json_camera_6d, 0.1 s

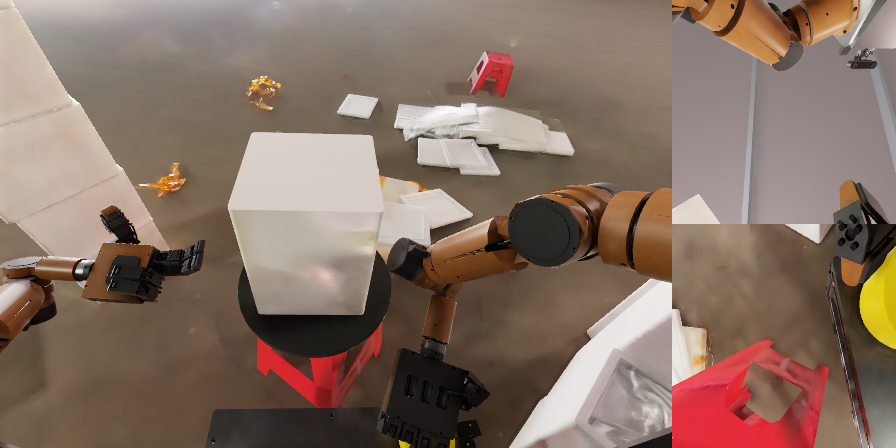R 185 418 670, 13 54 83, 82 -54 22, 89, tips -87 -59 159, -142 -167 144, -108 -179 148, -37 -90 43, -19 -109 35. L -407 16 628, 15 -63 -76, 78 55 -31, 151, tips -95 46 167, -181 205 115, -157 229 111, -37 90 43, -18 109 35. Base. Head 0 46. Camera 690, 1 -69 -72
{"right": {"position": [0.185, 0.418, 0.670], "rotation": [-0.563, -0.652, 0.509, 0.816, -0.536, 0.216], "gripper": 0.089, "thumb": [-0.087, -0.059, 0.159], "index": [-0.142, -0.167, 0.144], "middle": [-0.108, -0.179, 0.148], "ring": [-0.037, -0.090, 0.043], "little": [-0.019, -0.109, 0.035]}, "left": {"position": [-0.407, 0.016, 0.628], "rotation": [-0.615, 0.543, -0.572, 0.775, 0.550, -0.311], "gripper": 0.151, "thumb": [-0.095, 0.046, 0.167], "index": [-0.181, 0.205, 0.115], "middle": [-0.157, 0.229, 0.111], "ring": [-0.037, 0.090, 0.043], "little": [-0.018, 0.109, 0.035]}, "base": [0.000, 0.000, 0.000], "head": [-0.001, 0.798]}

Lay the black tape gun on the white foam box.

{"right": {"position": [0.185, 0.406, 0.658], "rotation": [-0.563, -0.650, 0.510, 0.816, -0.537, 0.216], "gripper": 0.087, "thumb": [-0.087, -0.059, 0.159], "index": [-0.142, -0.167, 0.144], "middle": [-0.109, -0.179, 0.148], "ring": [-0.037, -0.090, 0.043], "little": [-0.019, -0.109, 0.036]}, "left": {"position": [-0.407, 0.016, 0.628], "rotation": [-0.616, 0.543, -0.571, 0.774, 0.551, -0.311], "gripper": 0.151, "thumb": [-0.095, 0.046, 0.167], "index": [-0.181, 0.205, 0.115], "middle": [-0.157, 0.228, 0.111], "ring": [-0.037, 0.091, 0.043], "little": [-0.019, 0.109, 0.035]}, "base": [0.000, 0.000, 0.000], "head": [0.000, 0.797]}
